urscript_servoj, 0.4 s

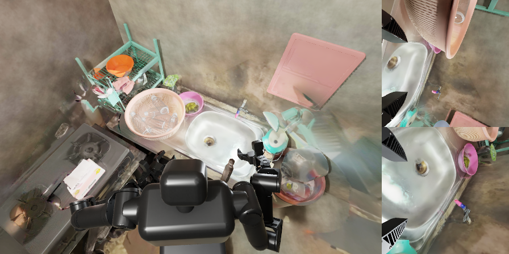R joints 24 -16 -31 -153 -6 72 39, 372 -348 185, 79 18 -58, 25 -97 4, 94. L joints -4 63 -62 -119 52 -32 14, 372 96 151, 80 -60 -6, -54 -75 38, 85. Camera -141 -29 1320, 51 0 -86, -5 -100 -2
servoj([0.4182, -0.2819, -0.5417, -2.6787, -0.1050, 1.2491, 0.6732]) # right
rq_move(0) # right
servoj([-0.0670, 1.0973, -1.0871, -2.0720, 0.9131, -0.5649, 0.2408]) # left
rq_move(25) # left

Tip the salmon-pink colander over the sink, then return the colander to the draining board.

servoj([-0.0506, 1.4318, -0.9872, -2.2929, 1.2113, -0.6165, 0.3400]) # left
rq_move(26) # left
